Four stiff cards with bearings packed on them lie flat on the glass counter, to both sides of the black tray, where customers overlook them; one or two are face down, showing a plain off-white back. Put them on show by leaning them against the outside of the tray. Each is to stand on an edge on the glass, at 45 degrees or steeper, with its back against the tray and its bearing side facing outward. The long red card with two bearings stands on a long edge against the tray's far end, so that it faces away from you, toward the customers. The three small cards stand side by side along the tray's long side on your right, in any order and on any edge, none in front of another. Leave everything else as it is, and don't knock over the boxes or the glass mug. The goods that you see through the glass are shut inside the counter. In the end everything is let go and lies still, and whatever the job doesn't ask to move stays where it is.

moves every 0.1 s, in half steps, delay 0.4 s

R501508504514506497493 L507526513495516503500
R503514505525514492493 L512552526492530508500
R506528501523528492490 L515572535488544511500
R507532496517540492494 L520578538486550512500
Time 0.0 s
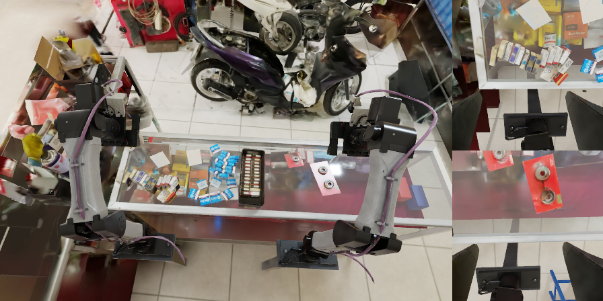C562 R597677342504587549600499495087 L420676349503587548600499495087

R510544500507548496493 L522580538488554511500
R517554502501554498495 L524578539490556509500
R516534498501542498500 L519552526493542506500
R514530499503544495500 L519552526493542504500
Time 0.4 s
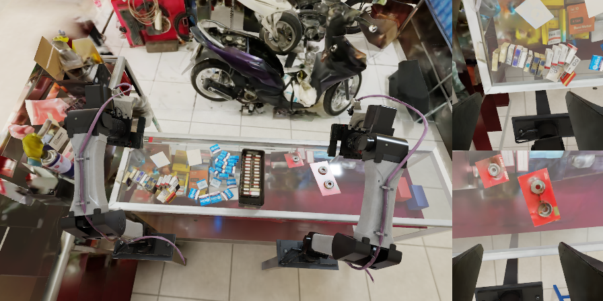C562 R598681344510581558599496487077 L421685352505590543598502483087

R515532503504546493500 L522560532495546503500
R513526501503538495500 L521552526494538501500
R515530501504540493493 L523560525492542500500
R515538504504544491493 L522564532494546501500
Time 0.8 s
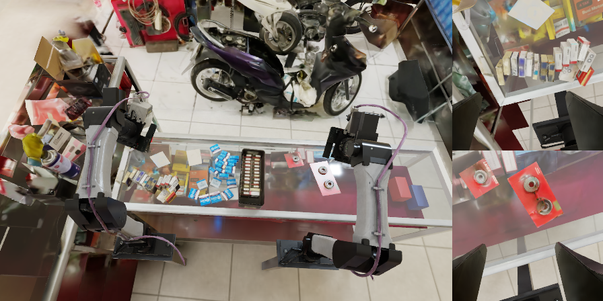C562 R599689345524581554594495466071 L423696357509593535592506461087

R513536501502536491500 L521554528496538499500
R515538503504540491500 L522564523494540499500
R515540503505542488500 L524566529496544499500
R513536501503538489500 L525558525495540497500
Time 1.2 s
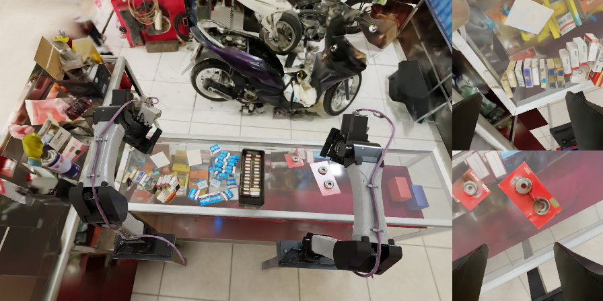C562 R601695345535580549586493450066 L424705361512595530583506445087

R515538501505538486493 L524566523493540498500
R517538502508540484493 L523572527495542497500
R516536500508536484500 L525568525495540497500
R518542500509540479500 L524574521493538496500
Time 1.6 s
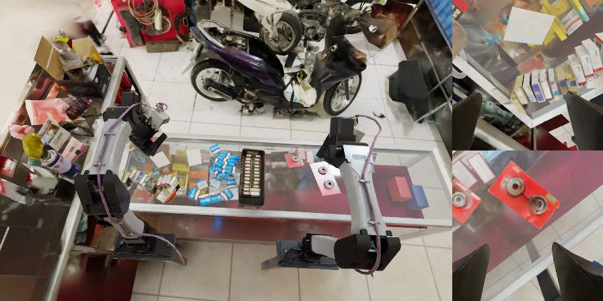C562 R602702345546579541575490435065 L426715366515596524572506430087

R518548500513544476500 L524574521497536495500
R519556495516546471500 L521566518497530495500
R521556495521546466500 L520556507497524495500
R523552492526544463500 L518532506499516494500
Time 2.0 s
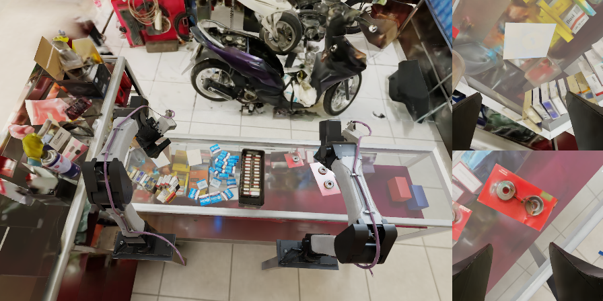C562 R603709345557575533563486423058 L427726369518597517558504419087

R525550492529542460500 L517516502499510494500
R527550491533536457500 L515510503501508494500
R525544492535530457500 L515510503501506494500
R521524493529522466500 L515508503499506494500
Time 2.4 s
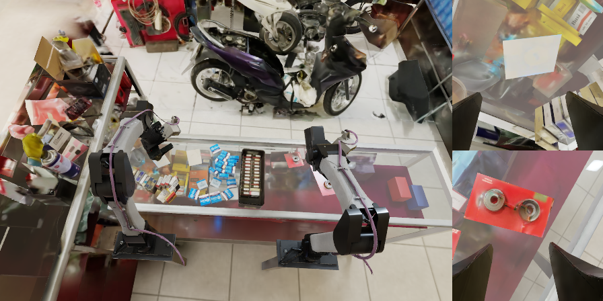C562 R604718344569568524547483413058 L428735372519597513549502413087

R518516498528516471500 L515506503499504494500
R515512501528510473500 L513506503499504494500
R512518497521506474500 L509502504
R511514495517504477500 L505500505
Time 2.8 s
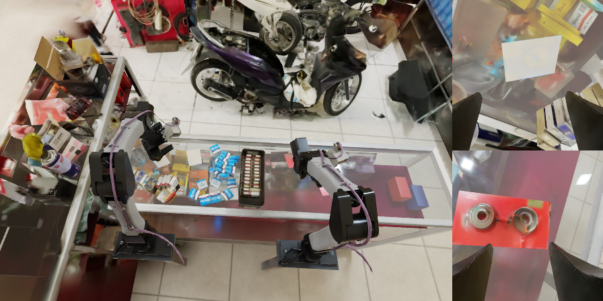C562 R606731342584551516527486405058 L428736372520597513546502411087

R510508498514504480500 L503498503
R508506498510502483500 L501496504
R504506499509500486500 L499496504
R504508499507500486500 L499496504
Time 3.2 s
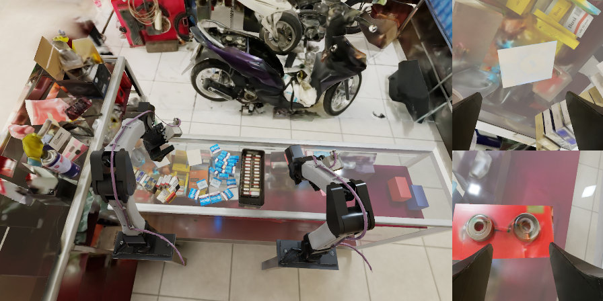C562 R608735341590541516520495402058 L430737372522597511545500411087

R504510499505500486500 L499496504
R504506499505500488500 L499496504
R502498500504498491500 L499496504
R500494502504498491500 L499496504
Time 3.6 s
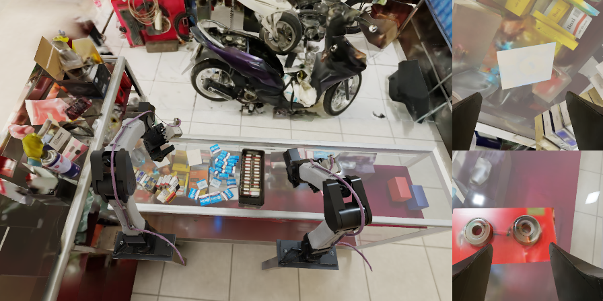C562 R609738341592536517519498402058 L430737372523597511545500410087

R500494500502498491500 L499496504
R502494500502498491500
R502494500502498493500
R502494500501498494500
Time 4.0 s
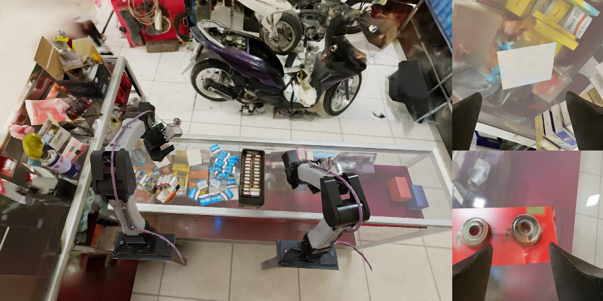C562 R609740341593534516518499402058 L430737372523597511545500410087

R500496500
hold
hold
hold
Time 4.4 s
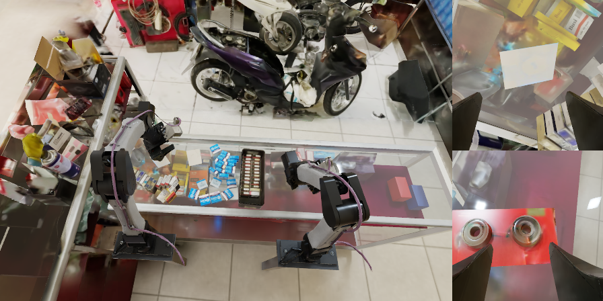C562 R609739341593532517518499402058 L430737372523597512545500410087

hold
hold
R520512499
R539522501500502500500
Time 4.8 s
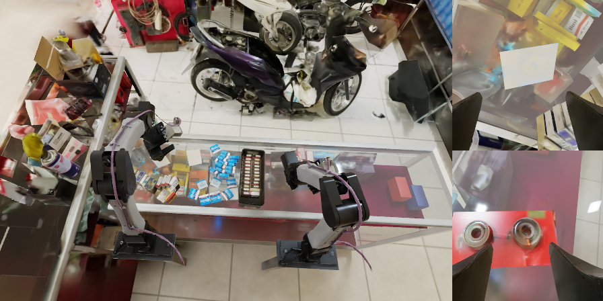C562 R609739341594530518519499402058 L430737372523597512545500410087

R553524489489502498500
R556520484483502498500
R541514484479498499500
R530516487480498501500
R520518491484496502500
R515522494488498503500
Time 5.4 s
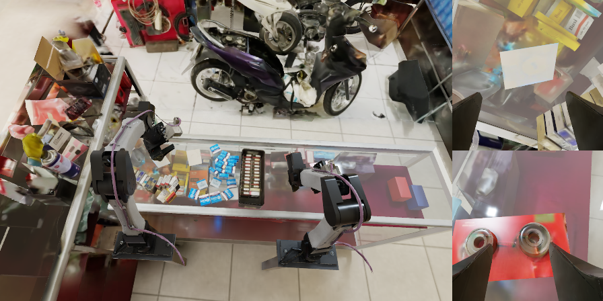C562 R614743343594529519517508402058 L430737372523597512545500410087

R512524491486498503500
R508524492488500503500
R507522496493500504500
R507518496
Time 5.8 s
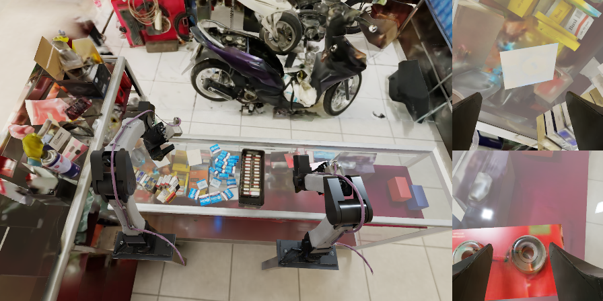C562 R618745342594528518518504402058 L430737372523597512545500410087

R507516496
R507516496
R505516497
R505514497
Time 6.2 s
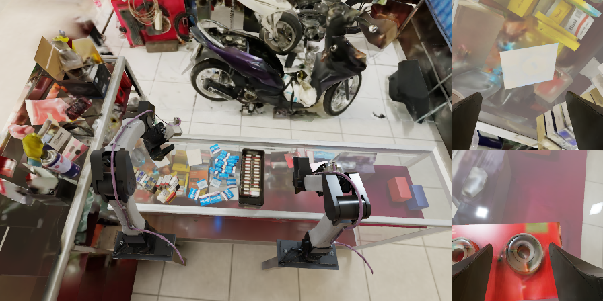C562 R619748342594528518519501402058 L430737372523597512545500410087

R505510497
R506508499
R506508499
R506508499
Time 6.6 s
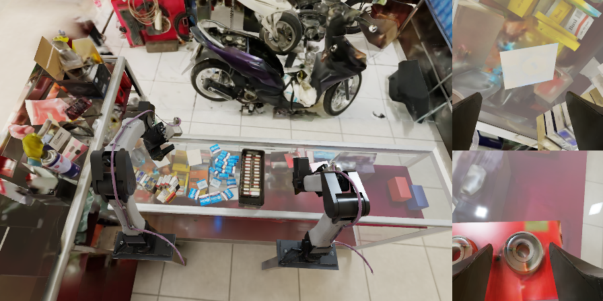C562 R619749342594528518519500402058 L430737372523597512545500410087

R505508497
R504506499
R502504500
hold
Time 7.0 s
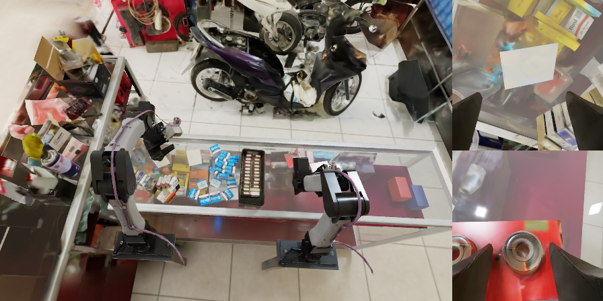C562 R619750341594529518519500402058 L430737372523597512545500410087

hold
hold
R500502500499500502460
R500502500500500502460
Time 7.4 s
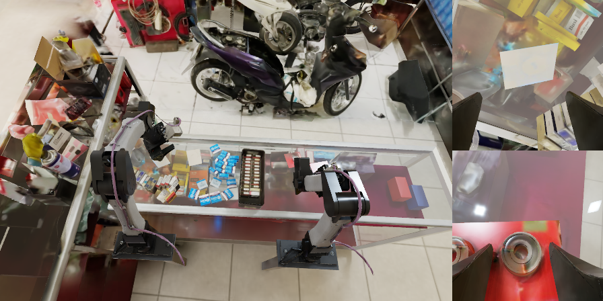C562 R619750341594530517518500402058 L430737372523597512545500410087

R500502500498498500460
R498502500498498500462
R498502500498498500462
R498502499498500500462
R498490499
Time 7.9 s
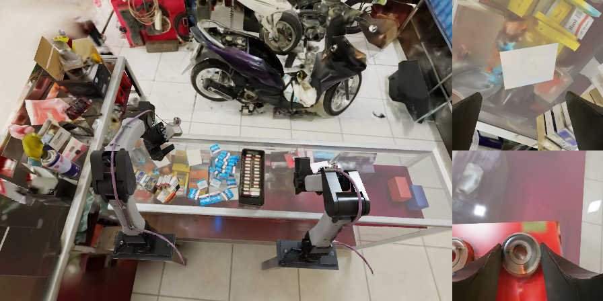C562 R620750341594530517518500402039 L430737372523597512545500410087

R498476500
R499452502
R499430506
R500436516510500498490
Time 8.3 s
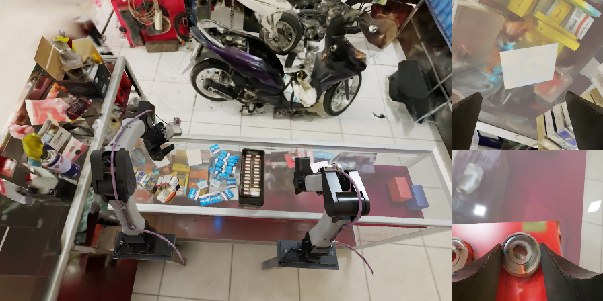C562 R620750341594530517518500402039 L430737372523597512545500410087

R502446526517502496490
R504458526517502494490
R505460521517504494490
R505460521517504492490
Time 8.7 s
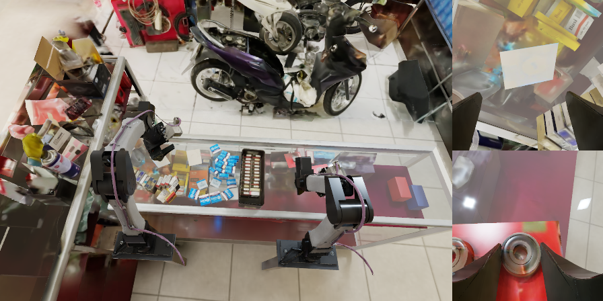C562 R619747338593534516519492402039 L430737372523597512545500410087

R507458521518504491490
R506464517515504492490
R505472511511504493490
R503484505507504494490
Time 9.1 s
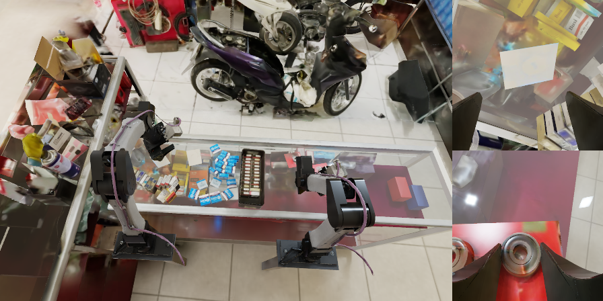C562 R619747339592535517520493402039 L430737372523597512545500410087

R502494501
hold
hold
hold
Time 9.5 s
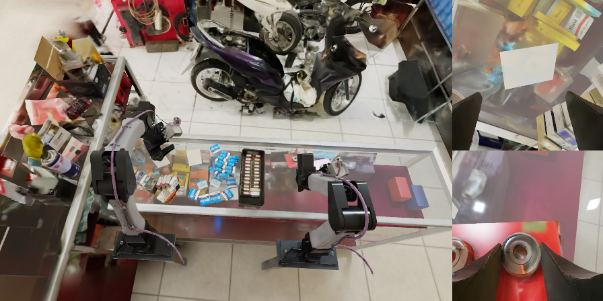C562 R619742341593532518519499402039 L430737372523597512545500410087

hold
R484480518496492507490
R470456536491486513490
R453452561493478522490
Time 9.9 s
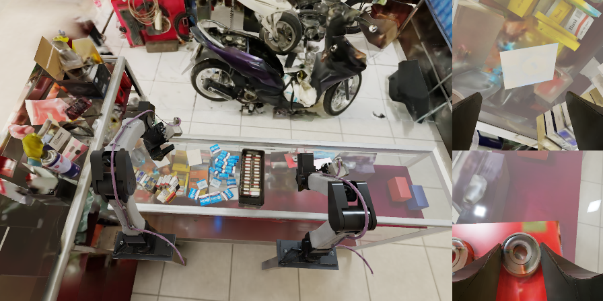C562 R620741341594530517518500402039 L430737372523597512545500410087

R440464576496472528490
R441486564492472527490
R438500558486468526490
R430504560482466527490
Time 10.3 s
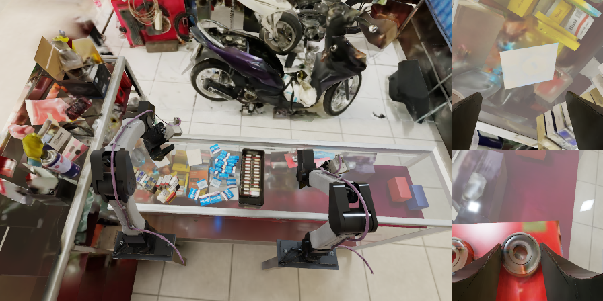C562 R618737343593533517520495402039 L430737372523597512545500410087

R437508552481468525490
R433518553479466526490
R426524553475462525490
R433524547479466522490
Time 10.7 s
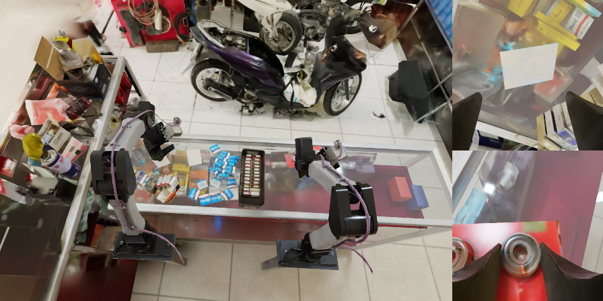C562 R611731354586543528532497405039 L430737372523597512545500410087

R427522549477464522490
R421522548475460525490
R430522542480464521490
R424524541479462522490
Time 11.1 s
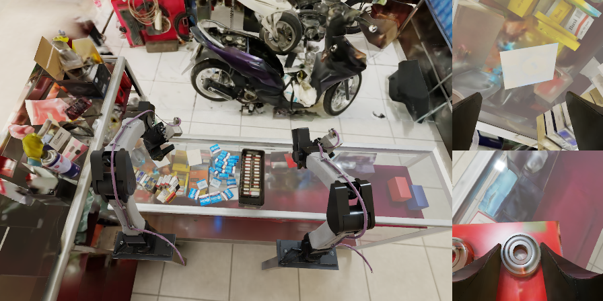C562 R602730363576554536545496411039 L430737372523597512545500410087

R417526541477458522490
R427526536480464519490
R420524534478460520490
R414526535476456520490
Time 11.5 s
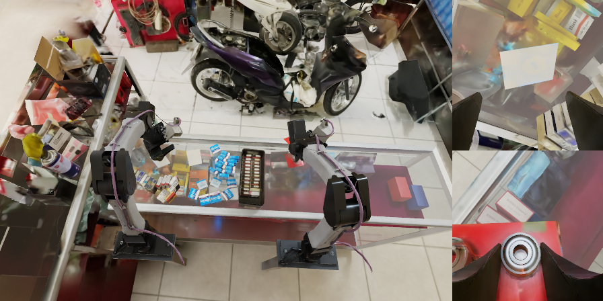C562 R594729370565563542558494418039 L430737372523597512545500410087

R425524531480462519490
R418526526478458520490
R410528526474454521490
R423526523480462519490
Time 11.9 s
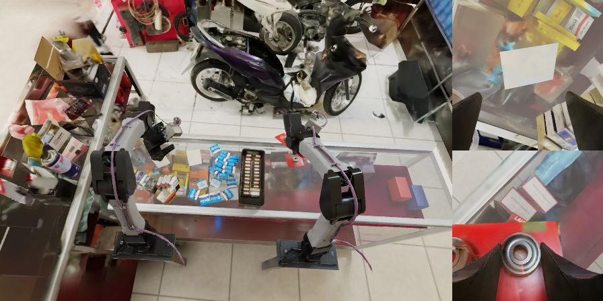C562 R585730377554571546570493428039 L430737372523597512545500410087

R416528520478458520490
R410530520476456520490
R395532524473450523490
R387534519469446526490
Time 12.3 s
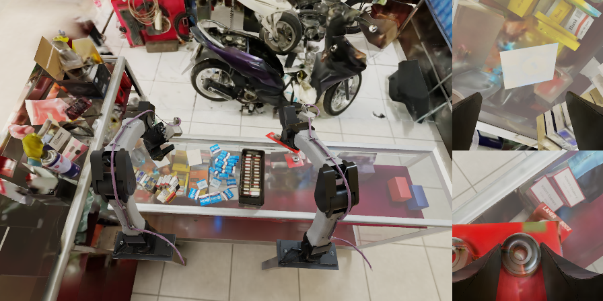C562 R575731382540578547581494441039 L430737372523597512545500410087

R390538512467446526490
R395538509467448525490
R418532501474460521490
R425536496472464519490
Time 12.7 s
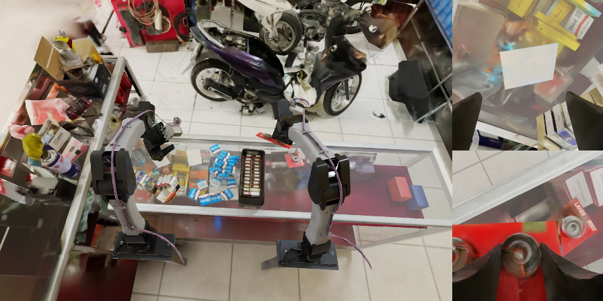C562 R567732386529584545588494454039 L430737372523597512545500410087

R432534492467468518490
R435536495471472517490
R442540491473476515490
R449538486470478511490
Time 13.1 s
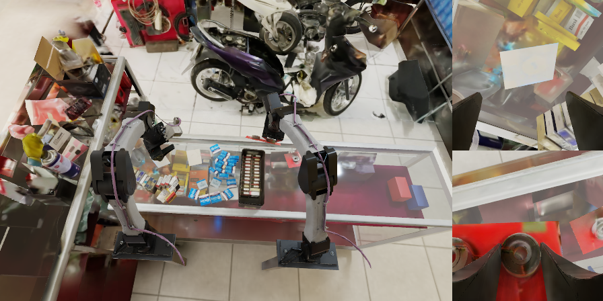C562 R554735388513593535597496474039 L430737372523597512545500410087

R458536488474482511490
R461536491478486510490
R466536488484488510490
R468536487490490511490
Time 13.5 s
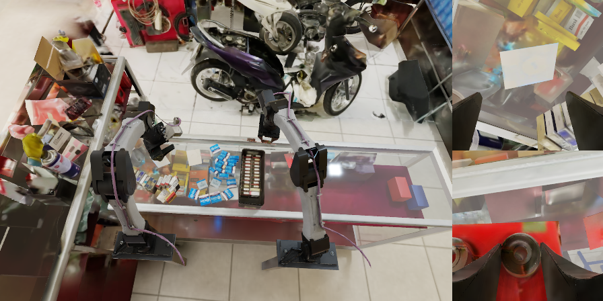C562 R549737388508597522598496483039 L430737372523597512545500410087

R471534482490490511490
R473536476488490511490
R474528478490490511490
R474522478490490511490
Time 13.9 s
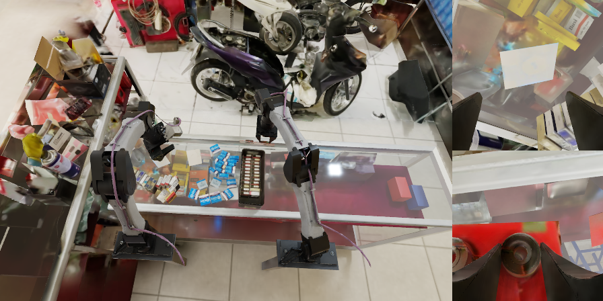C562 R547740388508599515599494486039 L430737372523597512545500410087

R472512480493492512490
R473506484495492512490
R473504482495492512490
R473500484495492512490
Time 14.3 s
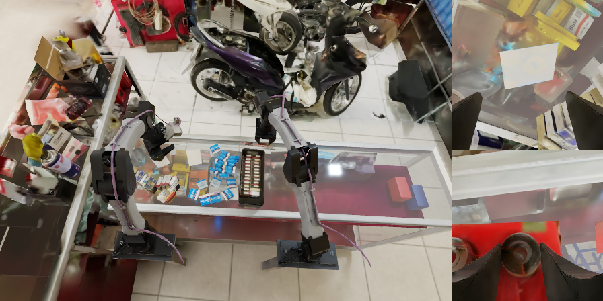C562 R547745387508599513599493486039 L430737372523597512545500410087

R473500484495492512490
R473500484495492512490
R476498485496492509490
R484496492498494507490
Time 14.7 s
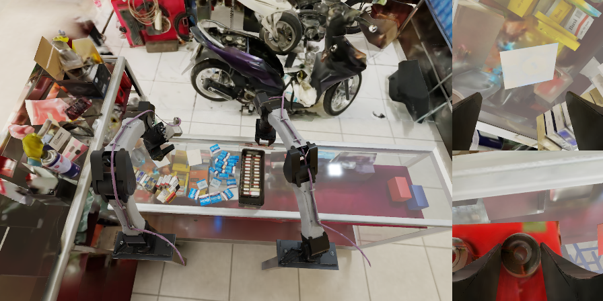C562 R547746387508599512599493486039 L430737372523597512545500410087

R491494498499496506490
R498494500
R502494501
R505494503
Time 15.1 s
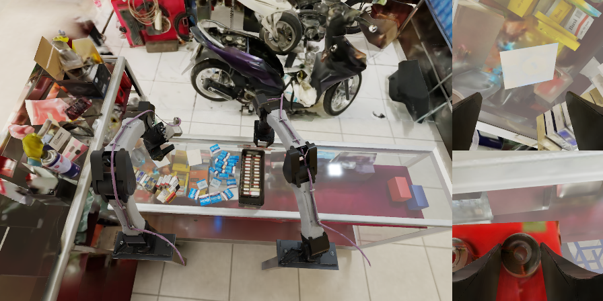C562 R544747385505599510599496489039 L430737372523597512545500410087

R505498503
R505500503
R505500503
hold
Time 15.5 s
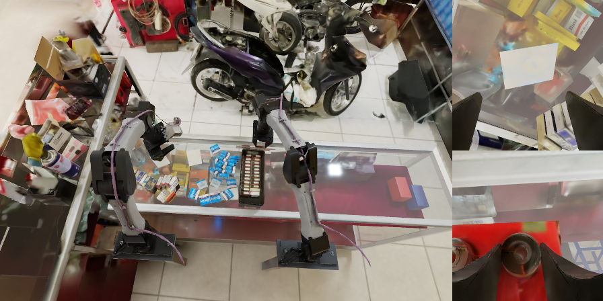C562 R543746385503599510600498491039 L430737372523597512545500410087

hold
R500500502501500498518
R500500502501500498518
R500500502502500500516
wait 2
R501504498
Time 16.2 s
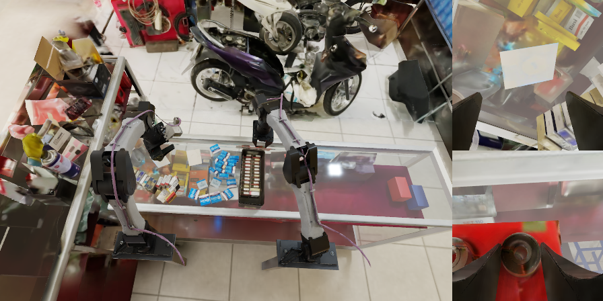C562 R543746385503599510600498491048 L430737372523597512545500410087

R501506498
R504504501
R508500506
R508494515502502500500
